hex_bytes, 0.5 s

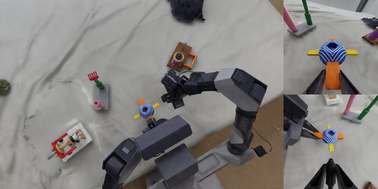R 129 904 174, -26 96 -6, -37 -4 93, 20. L 51 984 77, -17 79 59, 86 -17 48, 26. Camera 1070, 0 98 21, 100 0 0

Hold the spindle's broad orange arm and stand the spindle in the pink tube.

7A67E486F8127987CBFFF800800800800800800FFF
